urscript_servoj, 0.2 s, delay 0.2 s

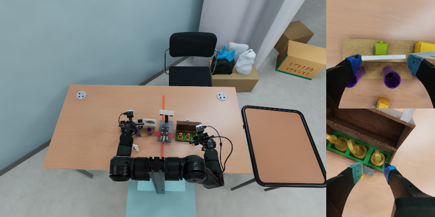R joints -4 34 -3 83 30 20 -38, 298 -248 101, 57 19 -80, 32 -95 0, 32. L joints -19 -13 8 73 -15 10 54, 390 197 115, 57 6 -82, 10 -100 0, 75. Camera -179 -37 1311, 50 2 -87, 1 -100 -1
servoj([-0.0688, 0.5928, -0.0516, 1.4475, 0.5232, 0.3484, -0.6703]) # right
rq_move(166) # right
servoj([-0.3302, -0.2281, 0.1414, 1.2690, -0.2543, 0.1709, 0.9418]) # left
rq_move(48) # left

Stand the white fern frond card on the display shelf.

servoj([0.1090, 0.5462, -0.1483, 1.1909, 0.4528, 0.4156, -0.5929]) # right
rq_move(179) # right
servoj([-0.2047, -0.2772, 0.1123, 1.5910, -0.2593, 0.2057, 1.1175]) # left
rq_move(8) # left
